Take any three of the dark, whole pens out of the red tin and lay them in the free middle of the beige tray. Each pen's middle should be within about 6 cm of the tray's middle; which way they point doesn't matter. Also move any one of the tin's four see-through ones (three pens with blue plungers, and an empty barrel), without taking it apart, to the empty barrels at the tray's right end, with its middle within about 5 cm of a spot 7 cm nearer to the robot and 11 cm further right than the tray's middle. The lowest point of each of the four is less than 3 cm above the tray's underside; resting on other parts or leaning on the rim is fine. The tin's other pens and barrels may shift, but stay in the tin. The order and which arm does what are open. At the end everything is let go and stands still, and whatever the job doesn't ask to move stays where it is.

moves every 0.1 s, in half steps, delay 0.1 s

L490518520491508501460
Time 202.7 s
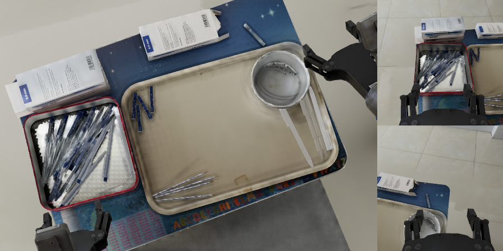C582 R556739322462556573588497548073e612691200 L456742255481558579597501523072e487671132

L482536538483516500460
L472536552482520502460
L470536551482520502473
L472536553482518502485
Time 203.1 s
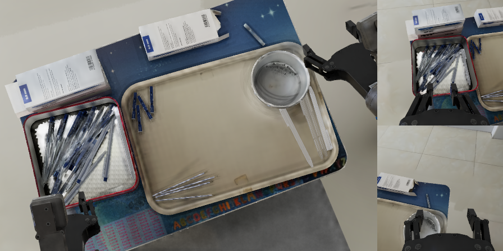C582 R556739322462556573588497548073e612691200 L453750262490568573599503511024e478680139

L474538552482518502494
L476538553483520500500
L474540552480520501500
L472538552482518502500
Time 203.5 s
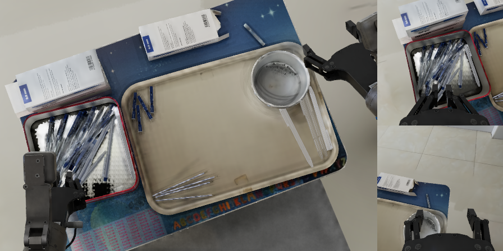C582 R556739322462556573588497548073e612691200 L449759271500578563600503497013e464688152

L472538553482520502500
L482522532489512502500
L482518530490508503500
L488528527487512500500
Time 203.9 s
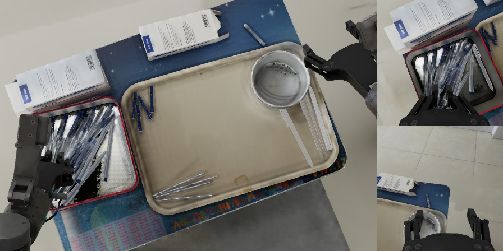C582 R556739322462556573588497548073e612691200 L445765279506584554599503485013e452692166

L482524532489512500500
L485512518493506502500
L491510514493504502500
L493514514494506500500
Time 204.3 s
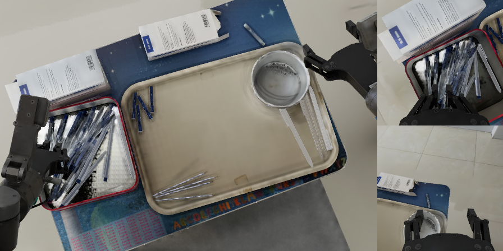C582 R556739322462556573588497548073e612691200 L442769284509587548598502479013e447692175

L490514515494506500500
L489512511495504502500
L494508511496504500500
L497508509496504500500
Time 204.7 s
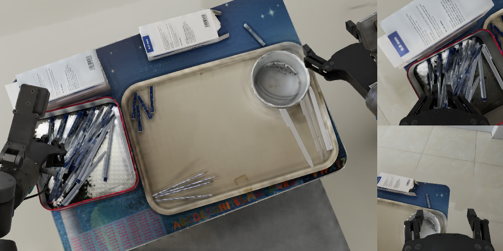C582 R556739322462556573588497548073e612691200 L441771286511589544597501475013e444692180

L492508510496504500500
L493510508496504500500
L493506506
L497502503
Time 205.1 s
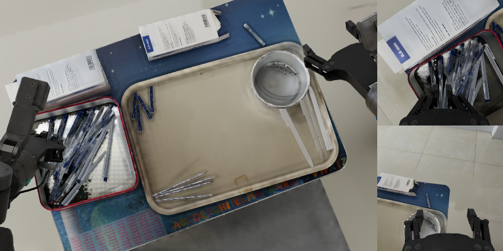C582 R556739322462556573588497548073e612691200 L440773288511590541596500473013e443692184

hold
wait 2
L506518513
L509536527
L513544533
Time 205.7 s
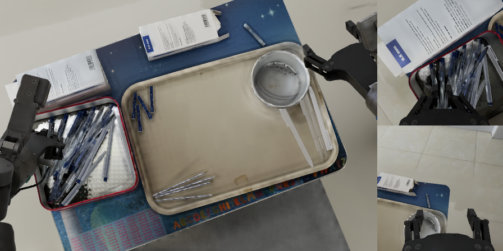C582 R556739322462556573588497548073e612691200 L440774289511591541596501473013e443692186

L509542533
L506538524
L504534512
L500528504
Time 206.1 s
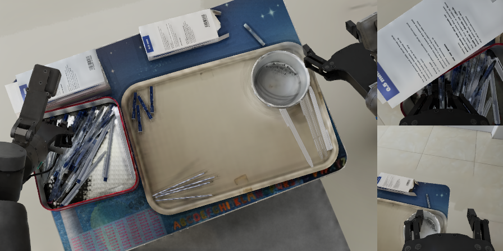C582 R556739322462556573588497548073e612691200 L442784295512590541596500472013e447695194

L501522503
L499512502
L499508502
L499504502500498500495
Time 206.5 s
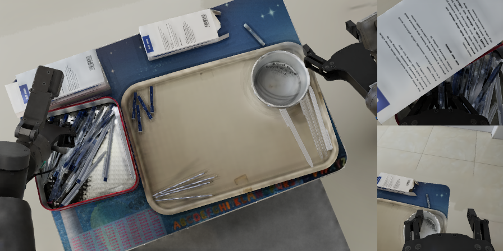C582 R556739322462556573588497548073e612691200 L442788296512591541596500472013e448695196

L500502500500498500495
L501502498500500500494
L500502500500500500495
L500492500500500500495
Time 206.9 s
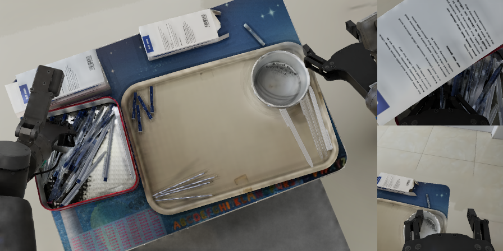C582 R556739322462556573588497548073e612691200 L442788296511590541596500473006e448695196

L499482497500500500495
L501454498500500500495
L500434496500498500504
L501424498
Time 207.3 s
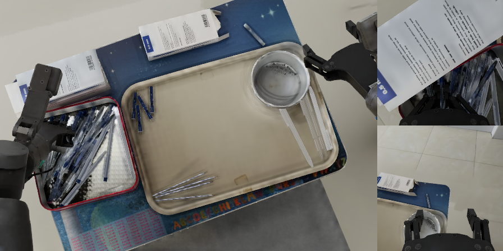C582 R556739322462556573588497548073e612691200 L442782295511591540596500473006e447695194

L501426496
L500454500
L499484502
hold
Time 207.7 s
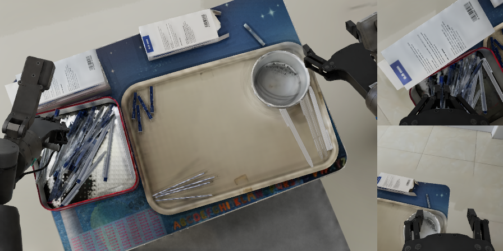C582 R556739322462556573588497548073e612691200 L442771295511591541596501473006e444693190

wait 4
L529500502500502500500
L558500505
L577502505501504498500
L577502505
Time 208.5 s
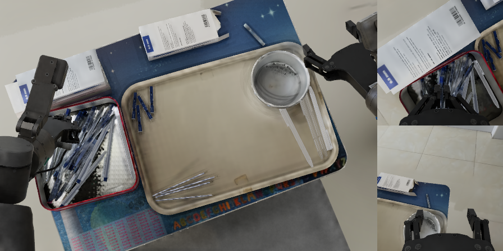C582 R556739322462556573588497548073e612691200 L449771295511591541596500473006e447695190

L575502505500504500500
L577502505
L577502505500504500500
L577502505
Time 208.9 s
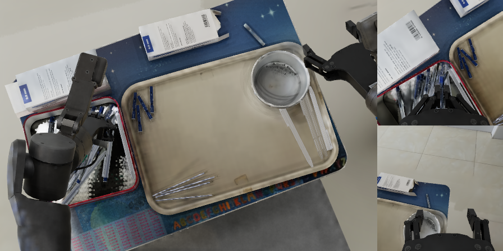C582 R556739322462556573588497548073e612691200 L464771296512591540596501471006e454698191

L576500507501504498500
L577500505
L575500505500504500500
L577502505
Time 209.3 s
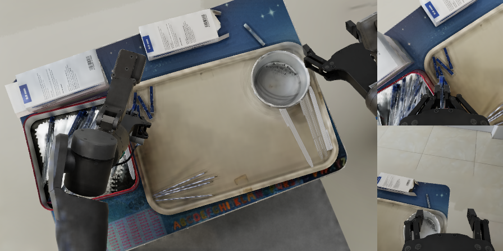C582 R556739322462556573588497548073e612691200 L478771297513591540595500469006e461701192

L574502506500504500500
L575502505
L576504503500504500500
L576504503
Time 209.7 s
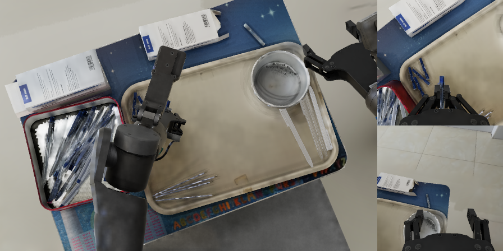C582 R556739322462556573588497548073e612691200 L493771299513590540595501467006e469703194

L576504503498504499500
L576504503
L573510504500504500500
L573516504
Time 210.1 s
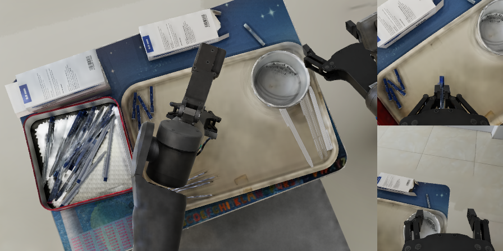C582 R556739322462556573588497548073e612691200 L508771300514591540594500465006e478704197

L570528502
L568534502e529498519
L560544499e522496521
L550544504
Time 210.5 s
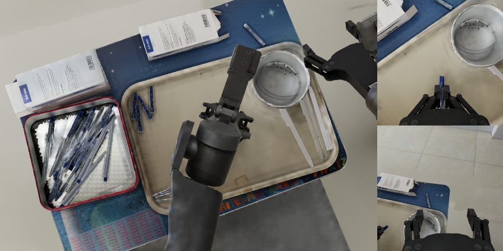C582 R556739322462556573588497548073e612691200 L521777300515591540594500465006e486704200

L533528502
L516526502
L507532505e489498517
L504528501e483498517
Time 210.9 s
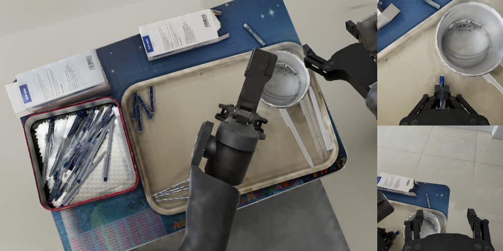C582 R556739322462556573588497548073e612691200 L527783301515591540594500465006e489703202

L496518500
L497510501502502501514
L499506502500502500511
L499500502500502500507
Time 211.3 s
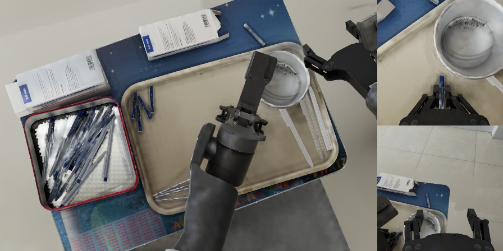C582 R556739322462556573588497548073e612691200 L527787301515590540593500464013e487703204

L499494502
L500472500e478500502
L502452501e474500501
L499464508
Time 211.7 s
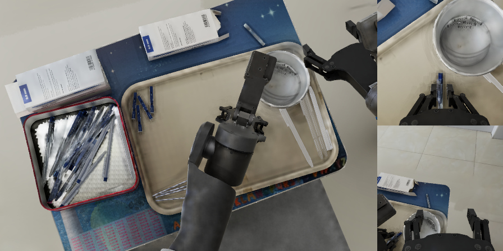C582 R556739322462556573588497548073e612691200 L527784300516591539593499464016e485703204

L502486505
hold
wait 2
L476486495497498503510
L452472493494496504510
